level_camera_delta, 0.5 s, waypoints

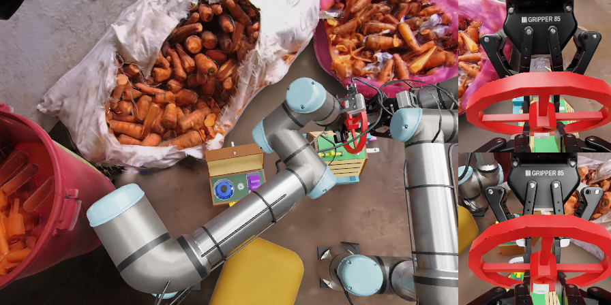R 383 886 304, -67 74 -7, -9 1 100, 32. L 344 888 301, 58 81 5, 8 0 -100, 33. Camera 1256, 1 97 24, 100 -1 0

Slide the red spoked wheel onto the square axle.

R511500500500500500468 L481475497499500501515
